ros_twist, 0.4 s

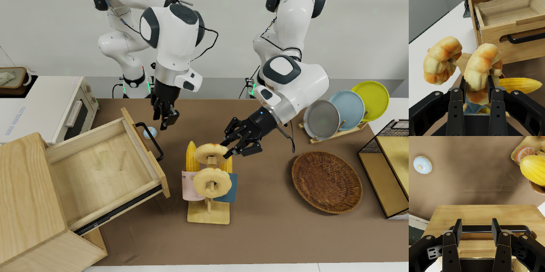R 589 -151 300, 17 -27 -95, 85 52 1, 48. L 715 49 323, 43 -79 -44, -90 -41 -16, 32. Camera 1072 -31 892, -59 3 -81, 2 100 2

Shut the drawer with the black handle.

right_twist: {linear: {x: 0.036, y: -0.057, z: -0.074}, angular: {x: -0.01, y: -0.01, z: -0.01}}
right_gripper: {position: 0.048}
left_twist: {linear: {x: 0.004, y: 0.000, z: -0.008}, angular: {x: 0.00, y: 0.00, z: 0.00}}
left_gripper: {position: 0.000}
